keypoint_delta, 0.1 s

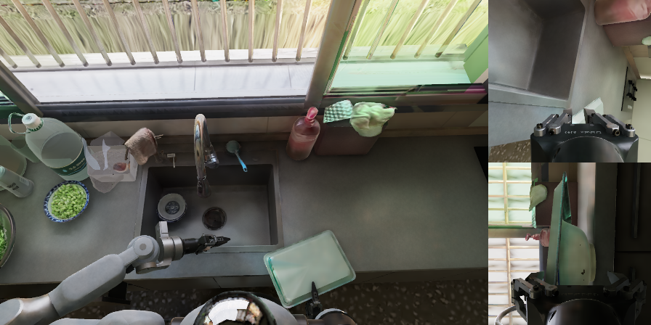R 240 1234 119, -2 0 100, 0 100 0, 102. L -67 1119 250, 80 54 25, 50 -84 20, 20. Camera 1270, 0 90 45, 100 0 0

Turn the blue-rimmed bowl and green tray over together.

R500501506500494500501503501 L500500500503496501498504499
